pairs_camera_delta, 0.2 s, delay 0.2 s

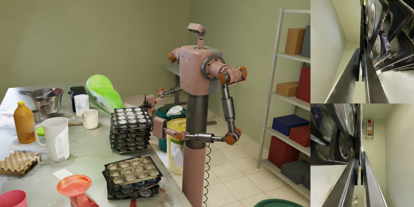R -123 34 2214, -64 26 -72, 3 -93 -37, 3. L -57 138 1959, -77 -26 59, -3 93 37, 3. Camera 1035, 0 -94 -34

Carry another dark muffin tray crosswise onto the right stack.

R: position x=+0 y=+4 z=+1 rotation rx=-0.1 ry=-0.4 rz=+0.8 grip=+27 | L: position x=+0 y=+4 z=+2 rotation rx=+0.2 ry=-0.2 rz=+0.7 grip=+27
